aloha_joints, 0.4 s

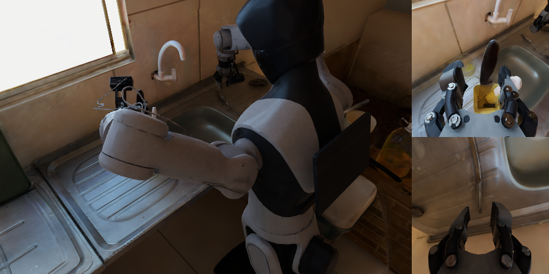R joints 40 -70 -67 -55 -114 -27 -68, 549 -307 209, 0 0 -100, 34 94 0, 38. L joints -92 -40 98 -123 -23 -15 17, 471 221 385, 74 -60 -30, -63 -78 3, 60. Camera -349 637 1000, 56 -51 -65, -68 -74 0
[-1.605, -0.707, 1.715, -2.151, -0.406, -0.255, 0.292, 0.50, 0.692, -1.227, -1.163, -0.966, -1.991, -0.477, -1.184, 0.32]

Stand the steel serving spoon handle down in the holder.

[-1.905, -0.802, 1.852, -2.299, -0.529, -0.300, 0.207, 0.52, 0.614, -1.214, -1.149, -0.974, -1.977, -0.473, -1.106, 0.32]
